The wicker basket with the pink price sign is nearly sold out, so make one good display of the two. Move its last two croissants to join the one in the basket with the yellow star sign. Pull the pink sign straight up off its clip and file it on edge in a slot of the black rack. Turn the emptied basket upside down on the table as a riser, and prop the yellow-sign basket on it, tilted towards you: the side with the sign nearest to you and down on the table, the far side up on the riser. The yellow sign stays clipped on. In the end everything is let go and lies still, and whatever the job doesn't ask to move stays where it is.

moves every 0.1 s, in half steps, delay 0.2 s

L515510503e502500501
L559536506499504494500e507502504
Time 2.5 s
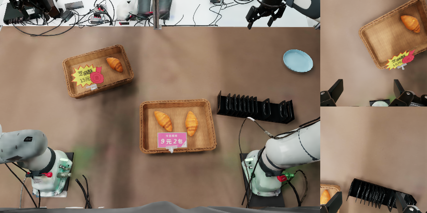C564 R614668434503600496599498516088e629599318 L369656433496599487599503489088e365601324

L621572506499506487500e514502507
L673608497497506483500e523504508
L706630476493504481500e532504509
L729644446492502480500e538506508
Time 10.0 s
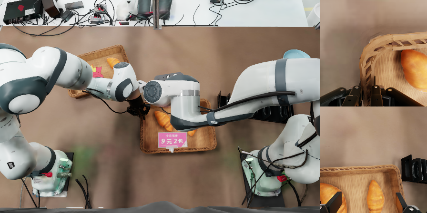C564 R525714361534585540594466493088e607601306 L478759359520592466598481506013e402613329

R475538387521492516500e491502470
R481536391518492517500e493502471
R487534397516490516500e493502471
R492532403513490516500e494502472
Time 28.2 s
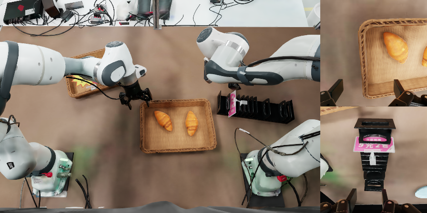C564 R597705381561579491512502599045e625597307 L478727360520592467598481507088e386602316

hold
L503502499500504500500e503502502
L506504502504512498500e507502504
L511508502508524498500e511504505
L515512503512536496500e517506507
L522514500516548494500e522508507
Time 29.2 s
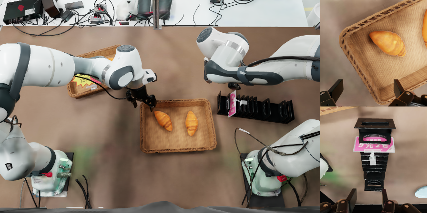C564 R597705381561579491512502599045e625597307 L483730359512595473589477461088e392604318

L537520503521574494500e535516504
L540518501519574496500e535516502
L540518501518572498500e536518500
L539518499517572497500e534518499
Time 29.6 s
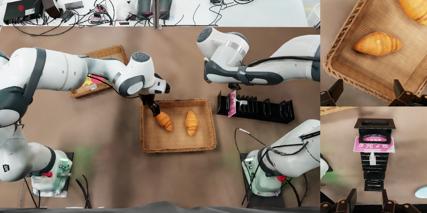C564 R597705381561579491512502599045e625597307 L491735359505598483554483418088e399607319

L537516498516566498500e530516498
L533514498514560500500e527514496
L531512497512552501500e524514497
L527510496510542499500e519512496
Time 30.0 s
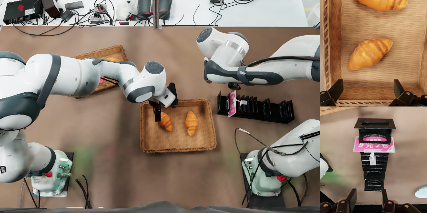C564 R597705381561579491512502599045e625597307 L499738358500600493506493400088e406611319

L519508501507530500500e514508497
L508504503504518501500e507504497
L502500504502508501500e503502499
L498498503
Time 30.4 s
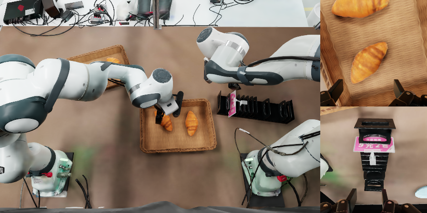C564 R597705381561579491512502599045e625597307 L504741357500600499478499402088e409613318

hold
hold
hold
hold
hold
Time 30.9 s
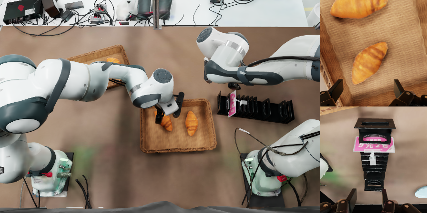C564 R597705381561579491512502599045e625597307 L504741357499600499476499403088e410613318

L502500501500510500500
L504502501500520500500
L507504500500528500500
L511508502500534500500
L511508502500536500500
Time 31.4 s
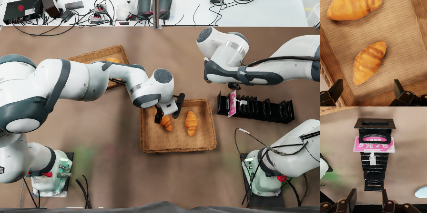C564 R597705381561579491512502599045e625597307 L505741357499600500466500406088e410613318

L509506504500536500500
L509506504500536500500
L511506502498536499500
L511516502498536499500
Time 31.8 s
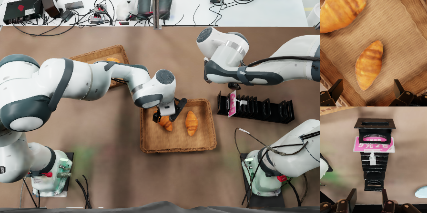C564 R597705381561579491512502599045e625597307 L506742358499600500442500419088e411615320

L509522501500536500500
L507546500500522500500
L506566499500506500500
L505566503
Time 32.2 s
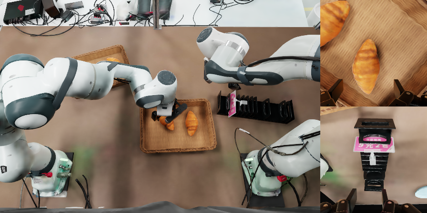C564 R597705381561579491512502599045e625597307 L508745358499600500423499436088e413617322

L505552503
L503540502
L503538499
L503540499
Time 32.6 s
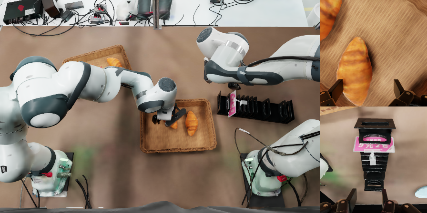C564 R597705381561579491512502599045e625597307 L508757358499600500422499437088e418622325

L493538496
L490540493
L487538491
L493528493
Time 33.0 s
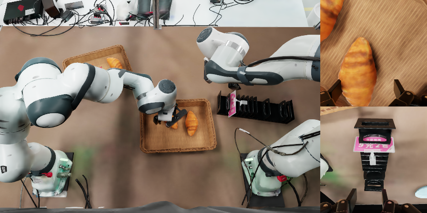C564 R597705381561579491512502599045e625597307 L510761359500600501422501437088e420624326

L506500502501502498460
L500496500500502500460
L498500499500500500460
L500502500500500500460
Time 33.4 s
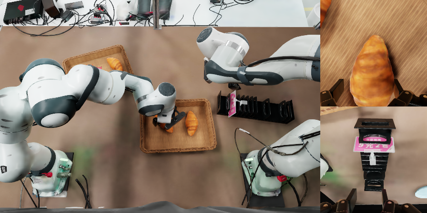C564 R597705381561579491512502599045e625597307 L508765358499600500422500437081e421626326

L501502498500500500460
L501502498500500500460
L500502500500500500460
L500500500500500500460
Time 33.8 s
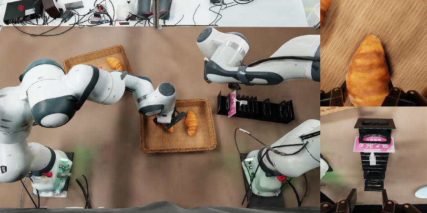C564 R597705381561579491512502599045e625597307 L508765358499600500422499438063e421626326

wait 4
L500474500
L500446500
L498410499
L495398497
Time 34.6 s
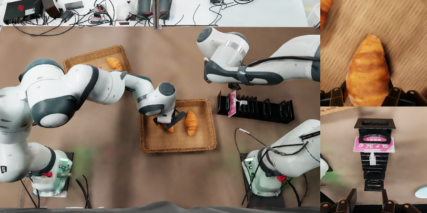C564 R597705381561579491512502599045e625597307 L509763358499600501422500438063e420625326

L495398497
L495402497
L497410498
L497418498
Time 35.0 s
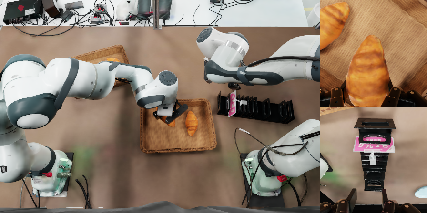C564 R597705381561579491512502599045e625597307 L509742358499600501422500438063e412616322

L496458499
L498492499
L500510500
hold
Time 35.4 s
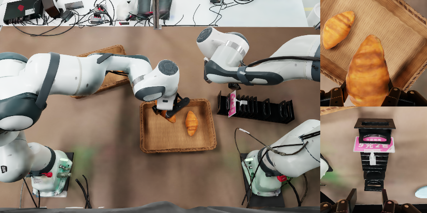C564 R597705381561579491512502599045e625597307 L508728358499600501422500438063e407611319

L500496500
L498496499
hold
hold
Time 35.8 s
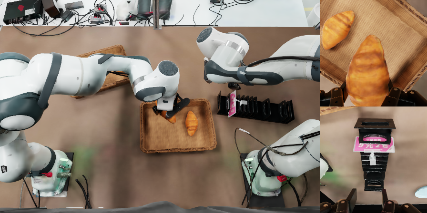C564 R597705381561579491512502599045e625597307 L509729358499600500422500438063e408612319

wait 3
L498500503500496500490e497498501
L492498516500490500490e495498504
L487494534500480500490e493498507
L477492552500472500490e489498512
